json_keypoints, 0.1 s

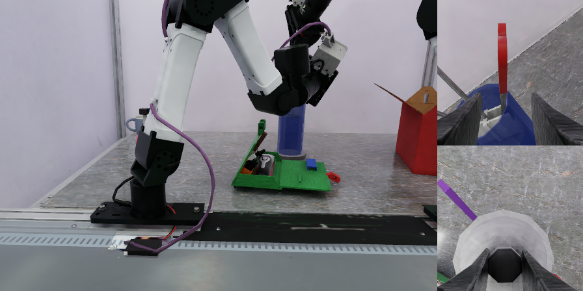R 426 -22 314, 73 28 -62, 36 -93 1, 22. L 352 -57 220, 87 -47 17, -34 -80 -49, 35. Camera -551 157 300, 96 4 -26, 4 -100 0
{"right": {"points": [337.5, -55.5, 388.5, 417.9, -2.2, 314.1, 433.3, -41.6, 314.6]}, "left": {"points": [247.4, -1.2, 199.9, 342.3, -79.4, 206.7, 360.9, -35.1, 233.7]}}

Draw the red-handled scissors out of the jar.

{"right": {"points": [337.4, -55.5, 388.5, 422.0, -12.6, 314.2, 429.2, -31.3, 314.5]}, "left": {"points": [268.0, -10.5, 195.8, 364.8, -86.2, 201.9, 382.1, -42.3, 229.1]}}
